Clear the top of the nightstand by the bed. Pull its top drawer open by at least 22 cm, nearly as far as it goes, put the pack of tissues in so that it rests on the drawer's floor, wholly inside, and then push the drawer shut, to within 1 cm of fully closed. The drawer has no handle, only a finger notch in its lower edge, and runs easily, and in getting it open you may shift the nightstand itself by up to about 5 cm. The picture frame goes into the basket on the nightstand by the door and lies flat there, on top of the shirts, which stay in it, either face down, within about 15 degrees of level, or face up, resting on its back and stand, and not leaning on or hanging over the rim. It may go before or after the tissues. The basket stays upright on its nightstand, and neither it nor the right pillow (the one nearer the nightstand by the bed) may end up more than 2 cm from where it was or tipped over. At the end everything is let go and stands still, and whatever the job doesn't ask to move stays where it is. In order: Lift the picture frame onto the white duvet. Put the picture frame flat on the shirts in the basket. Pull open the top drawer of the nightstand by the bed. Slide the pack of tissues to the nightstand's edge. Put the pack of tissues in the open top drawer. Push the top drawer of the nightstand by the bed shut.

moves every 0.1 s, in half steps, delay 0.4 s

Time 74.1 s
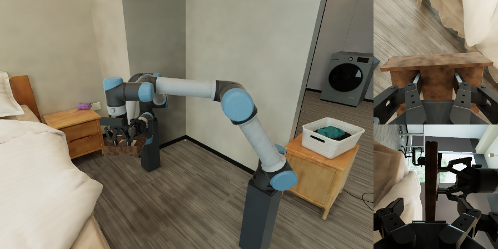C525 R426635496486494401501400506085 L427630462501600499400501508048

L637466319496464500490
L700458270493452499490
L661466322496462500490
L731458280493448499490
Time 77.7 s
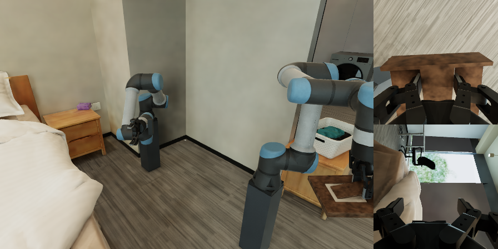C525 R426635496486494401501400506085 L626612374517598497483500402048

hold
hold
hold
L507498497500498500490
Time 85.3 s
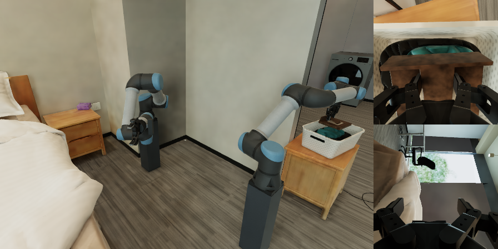C525 R426635496486494401501400506085 L770667628499600500587500550048

hold
L502536499
L502604499
L502638499
L499622498
L499588498
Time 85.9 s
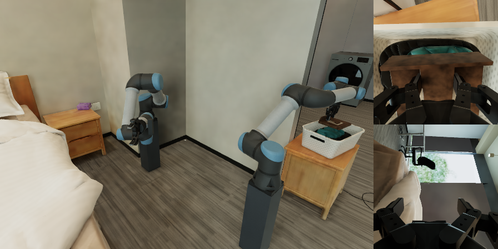C525 R426635496486494401501400506085 L770667628500600500587500550048

L498550496
L499526498
L499512498
L499506498
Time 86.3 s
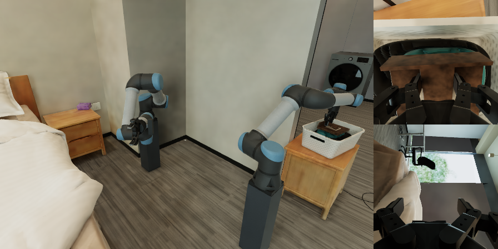C525 R426635496486494401501400506085 L770680629500600500587500550048

hold
hold
hold
L502500499500500500525
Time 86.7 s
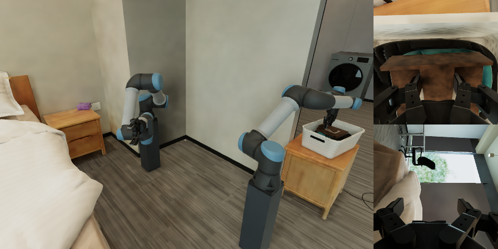C525 R426635496486494401501400506085 L770684628500600500587500550048

L502498499500500500525
L502498499500500500525
L500498500500500500525
L500498500500500500523
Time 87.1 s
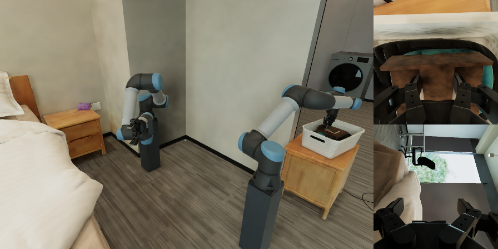C525 R426635496486494401501400506085 L770685628500600500587500550048

L500498500500500500508
hold
hold
hold
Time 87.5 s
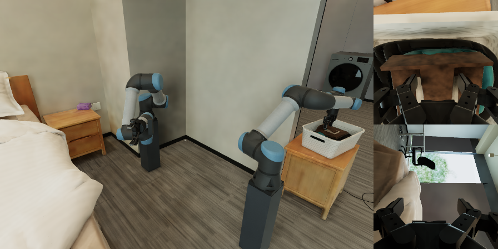C525 R426635496486494401501400506085 L770685628499600500587501550069

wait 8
L507478497
L519422489
L531352472
L536288456
L530258443
L519304453
L510338457
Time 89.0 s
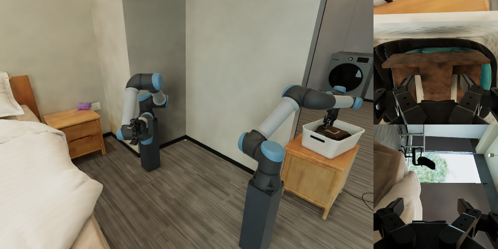C525 R426635496486494401501400506085 L771682628499600500587501550072

L504396471
L500434482
L499460489
L499476494
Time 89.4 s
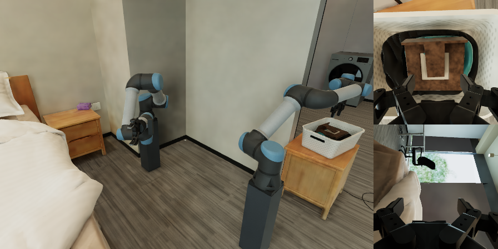C525 R426635496486494401501400506085 L775658622499600500587501550072

L499484498
L499488498
L500490500
L500492500
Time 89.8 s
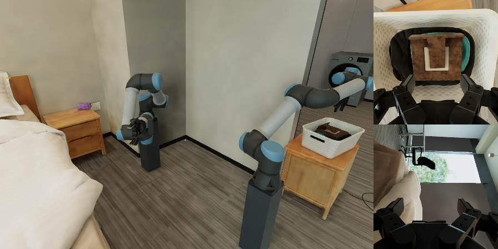C525 R426635496486494401501400506085 L775649620499600500587501550072

L500496500
hold
hold
hold
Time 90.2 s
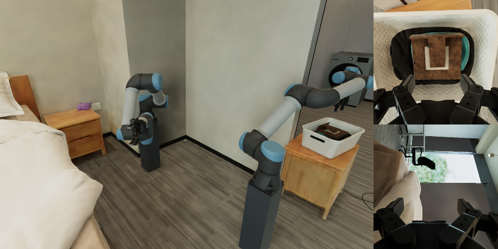C525 R426635496486494401501400506085 L775648620499600500587501550072

hold
hold
R481510502500502500500
R429536510502510499500
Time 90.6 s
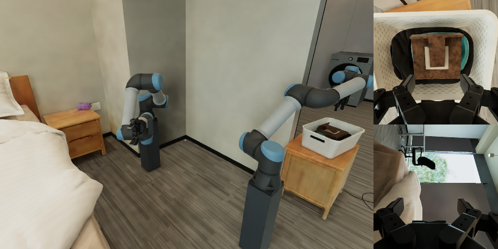C525 R426635496486494401501400506085 L775647620500600500587500550072

R349576524504522498500
R253624550505538497500
R280612546505534497500
R212646584507546497500
R279614571505536497500
R209650620507548497500
R275618600505538497500
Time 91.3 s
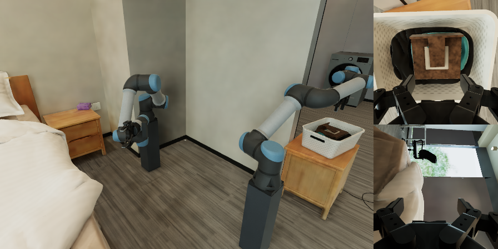C525 R411642498479495402501400505085 L775647620500600500587500550072

R332590581505528497500
R272620635507542497500
R322596610505534497500
R240638692508552494500
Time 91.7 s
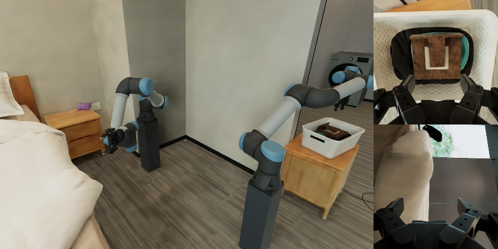C525 R380657507462497407500400503085 L775647620500600500587500550072

R294612662506542495500
R344586628505532496500
R302610698506546495500
R348588660505536496500
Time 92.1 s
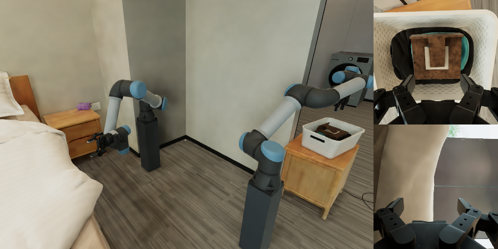C525 R356669520449500414500400500085 L775647620500600500587500550072

R294620755506556495500
R341596708505544496500
R382572661505534496500
R365588727506546495500
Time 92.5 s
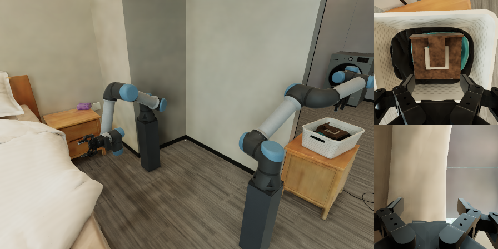C525 R332681539435503424498400498085 L775647620500600500587500550072

R400568679505536496500
R376588768505554493500
R408568715504542494500
R406578779505554493500
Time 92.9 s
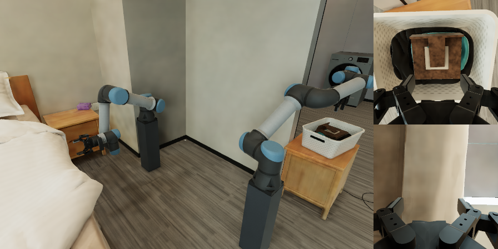C525 R312692564422506438495400497085 L775647620500600500587500550072

R433558715504542494500
R440562758504550494500
R461546696502538495500
R468546724504544494500
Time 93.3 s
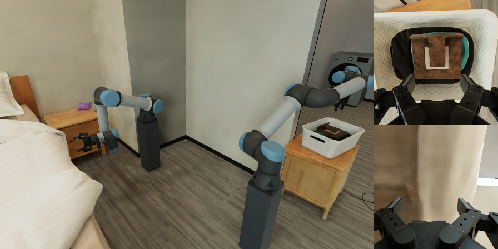C525 R298701590412509453492400496085 L775647620500600500587500550072

R482542729504546494500
R491536720504546494500
R498528681502538495500
R503518625502526495500
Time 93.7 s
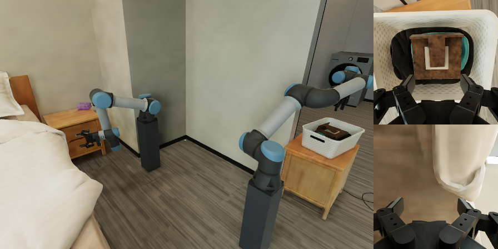C525 R290708618405511471489401496085 L775647620500600500587500550072

R503512574501516497500
R504508540501508497500
R503506521
R503504510
